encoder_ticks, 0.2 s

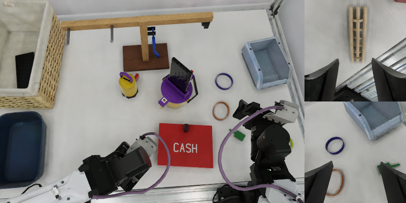R joints 0 48 2 31 17 14, 272 -348 103, 92 -32 -24, -36 -92 -15, 80. L joints -67 79 44 -38 -8 -20, 106 89 57, 22 -20 -95, -72 -69 -3, 56. Camera 68 -4 811, 33 -1 -94, -7 -100 -1
2044,2590,2071,2402,2243,2212,80,1283,2952,2545,1615,1955,1821,56

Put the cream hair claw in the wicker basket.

2044,2590,2071,2402,2243,2212,80,1297,2995,2525,1715,1970,1838,54
